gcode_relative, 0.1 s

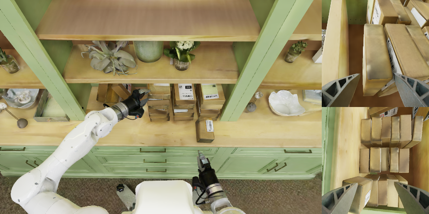R 335 -185 117, 96 25 -15, 14 4 99, 57. L 596 73 271, 70 -66 -27, -20 19 -96, 50. Camera -3 3 1085, 54 0 -84, -1 -100 -1

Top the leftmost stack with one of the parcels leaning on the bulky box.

T1 G91 G1 X0.0 Y0.0 Z0.0 A0.0 B0.0 C0.0 S57.0
T2 G91 G1 X-5.2 Y5.2 Z-0.2 A0.0 B0.0 C0.0 S50.9
